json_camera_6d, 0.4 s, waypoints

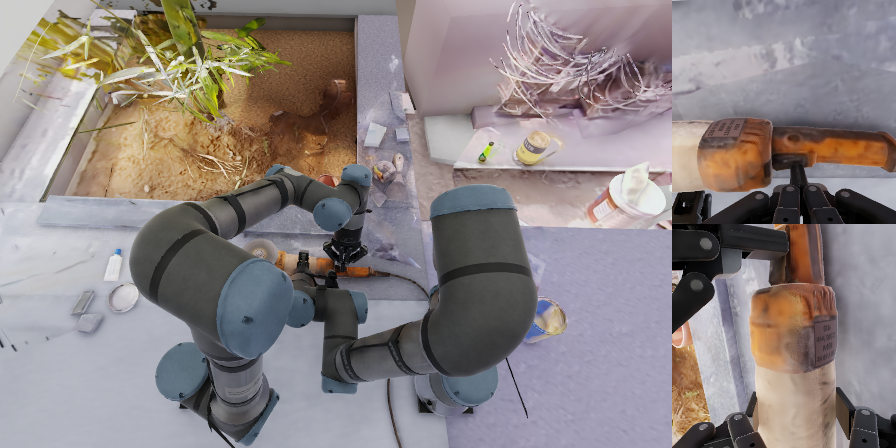R -99 130 1055, -5 -18 98, -12 98 17, 65. L 19 128 1035, -10 80 59, 99 10 3, 2. Camera 1026, 2 -49 -87
{"right": {"position": [-0.099, 0.130, 1.055], "rotation": [0.992, 0.106, 0.066, -0.115, 0.978, 0.171], "gripper": 0.065}, "left": {"position": [0.019, 0.128, 1.035], "rotation": [0.033, -0.589, 0.807, 0.994, 0.103, 0.035], "gripper": 0.002}}

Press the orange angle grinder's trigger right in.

{"right": {"position": [-0.098, 0.131, 1.058], "rotation": [0.996, 0.086, 0.035, -0.091, 0.980, 0.175], "gripper": 0.077}, "left": {"position": [0.016, 0.112, 1.016], "rotation": [0.033, -0.594, 0.804, 0.994, 0.103, 0.036], "gripper": 0.017}}
